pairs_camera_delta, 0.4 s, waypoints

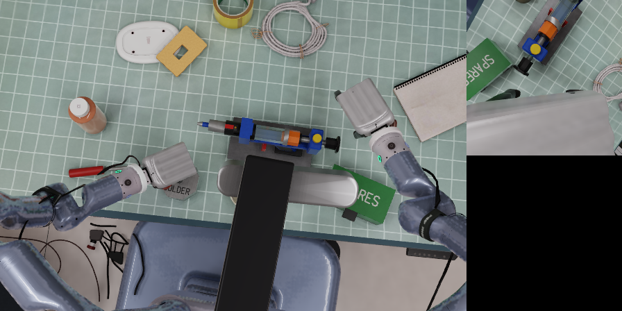R 241 -85 1221, -19 12 97, -44 -90 3, 69, tips -14 49 150, -28 131 147, -27 76 81, -46 82 80, -64 89 75. L -126 54 1331, 13 40 91, 89 -46 7, 32, tips 13 67 143, 28 116 141, 26 80 79, 43 82 74, 61 89 69. Camera 1386, 0 -18 -98

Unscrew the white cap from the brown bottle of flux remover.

R: position x=+0 y=+0 z=+0 grip=-3 thumb thumb_x=+0 thumb_y=+0 thumb_z=+0 | L: position x=-2 y=-2 z=-1 rotation rx=+0.3 ry=-0.5 rz=+0.1 grip=+7 thumb thumb_x=+0 thumb_y=+0 thumb_z=+0 index index_x=+0 index_y=+0 index_z=+0
